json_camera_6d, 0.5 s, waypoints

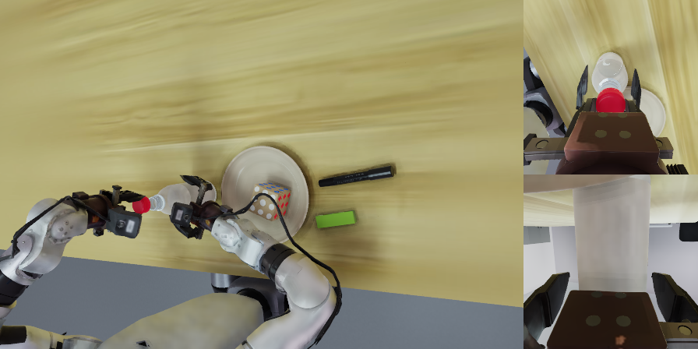R -165 45 903, -72 -38 58, -30 93 23, 81. L -220 55 804, 49 -7 87, 22 -95 -20, 30. Camera 785, -49 7 -87
{"right": {"position": [-0.165, 0.045, 0.903], "rotation": [0.627, 0.005, 0.779, -0.296, 0.927, 0.232], "gripper": 0.081}, "left": {"position": [-0.220, 0.055, 0.804], "rotation": [-0.844, -0.290, 0.452, 0.219, -0.954, -0.203], "gripper": 0.030}}

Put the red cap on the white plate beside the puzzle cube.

{"right": {"position": [-0.104, 0.070, 0.844], "rotation": [0.634, 0.009, 0.774, -0.295, 0.927, 0.232], "gripper": 0.082}, "left": {"position": [-0.213, 0.054, 0.800], "rotation": [-0.846, -0.279, 0.455, 0.209, -0.957, -0.199], "gripper": 0.010}}
